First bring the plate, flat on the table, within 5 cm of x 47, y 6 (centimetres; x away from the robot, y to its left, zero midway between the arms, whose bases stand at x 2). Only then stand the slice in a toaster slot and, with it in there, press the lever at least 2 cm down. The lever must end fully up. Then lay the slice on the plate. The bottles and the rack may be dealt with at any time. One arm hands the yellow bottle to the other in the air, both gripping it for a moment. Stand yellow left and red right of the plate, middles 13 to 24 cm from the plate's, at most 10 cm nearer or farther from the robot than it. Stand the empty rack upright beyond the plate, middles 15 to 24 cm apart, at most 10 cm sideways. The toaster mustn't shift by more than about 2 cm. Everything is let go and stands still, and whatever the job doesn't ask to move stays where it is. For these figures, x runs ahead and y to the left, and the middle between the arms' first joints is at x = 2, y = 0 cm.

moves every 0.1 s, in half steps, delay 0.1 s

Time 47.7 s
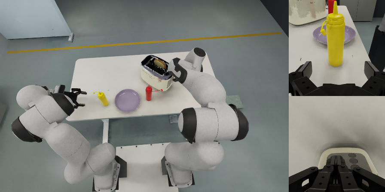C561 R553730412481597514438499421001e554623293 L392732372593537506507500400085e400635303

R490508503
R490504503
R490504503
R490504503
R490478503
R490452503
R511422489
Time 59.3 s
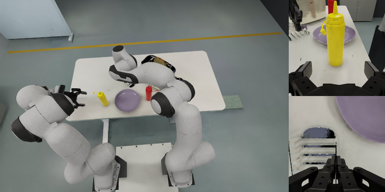C561 R456747420500600497429498429004e529649333 L392732372593537506507500400085e400635303

R499504514506504500532
R499504514506504500524
R499504513504504500516
R500506506502502501507
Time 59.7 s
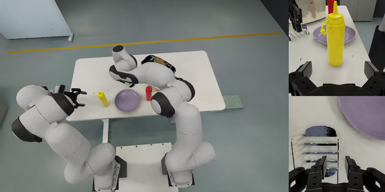C561 R456747421500600499429499430034e529649333 L392732372593537506507500400085e400635303

R499506504
R499504502
hold
hold
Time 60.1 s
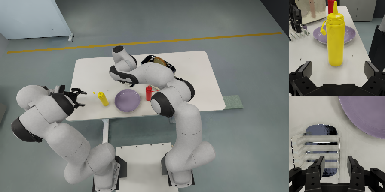C561 R456747422500600499428500430038e529650333 L392732372593537506507500400085e400635303

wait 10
R498470499
R498442499
R511396498
R526360495498498499500
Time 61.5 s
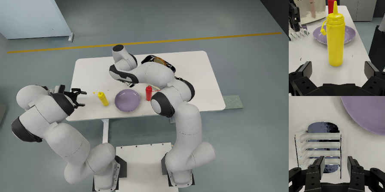C561 R455746423499600500428500431038e529650333 L392732372593537506507500400085e400635303

R547334495496494499508
R564324495496492500508
R585334497493490502510
R601348501493488502500
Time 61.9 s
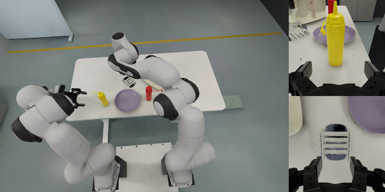C561 R462721426501600503428503430047e532643328 L392732372593537506507500400085e400635303

R623380505492488503507
R636404508492486503500
R653432510492486503507
R661448511492488503500
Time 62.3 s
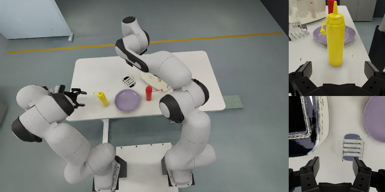C561 R478703429501600503431503428055e538638323 L392732372593537506507500400085e400635303

R664458510492488503505
R664462508492488503500
R655464505492488503505
R647464502494488504500
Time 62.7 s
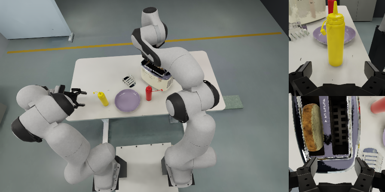C561 R507694436501600502434503425061e546635321 L392732372593537506507500400085e400635303

R603488495494490504500
R560510489494490504500
R517518483494492504500
R493516478494492504500
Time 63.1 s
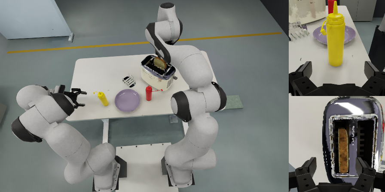C561 R526692438502600502436503423064e550634320 L392732372593537506507500400085e400635303

R486510482496494505500
R487504484498496506500
R487502484498496506500
R489502485498496506500
